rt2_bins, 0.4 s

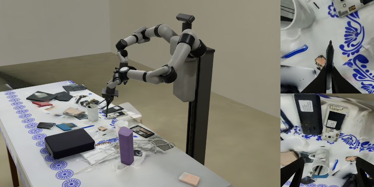R 360 -201 231, 18 6 -98, -38 93 -1, 74. L 500 -43 147, 13 -26 -96, -95 23 -19, 6. Camera 928 1694 865, -33 -88 -34, -94 35 0

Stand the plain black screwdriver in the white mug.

0 128 128 128 128 128 128 42 143 107 144 102 147 173 255
